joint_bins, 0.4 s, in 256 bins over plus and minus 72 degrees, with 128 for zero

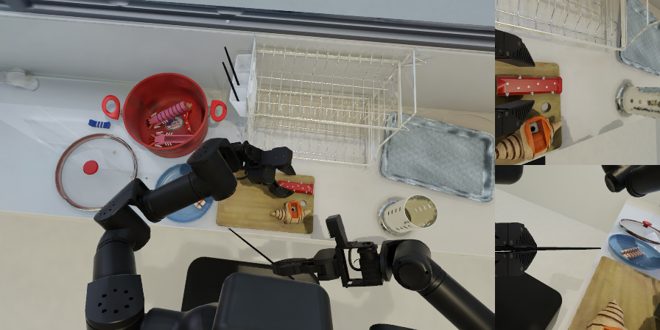R joints 16 -69 14 -138 -104 51 3, 144 -49 86, -19 83 -52, 42 -41 -81, 5. L joints -42 29 -53 -112 4 58 -59, 397 -64 62, 1 -62 -78, -100 1 -1, 53. Camera 147 35 1019, 29 4 -96, 13 -99 0

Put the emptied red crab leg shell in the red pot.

128 128 128 128 128 128 128 0 129 125 126 133 127 125 130 21
